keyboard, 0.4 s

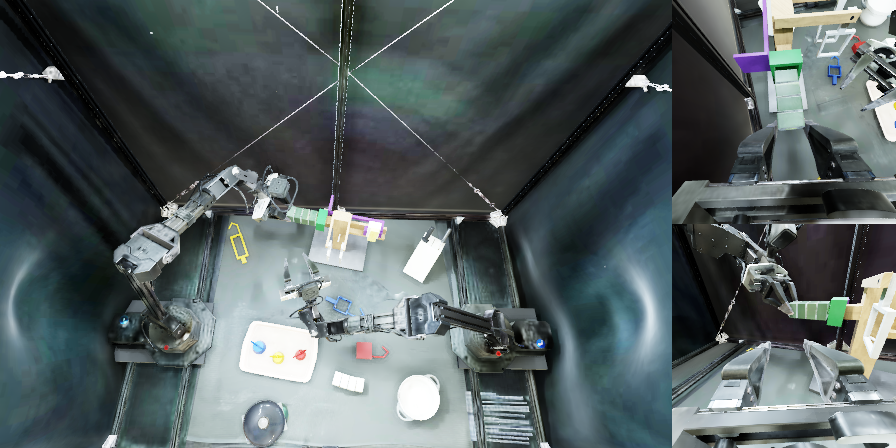R -91 1067 400, -33 -12 94, 94 6 34, 48. L -113 1041 540, 67 72 -17, -25 0 -97, 37. Camera 1227, 3 90 44, 100 -3 0

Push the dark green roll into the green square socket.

R> x1 L> d1 f1 s2 x2
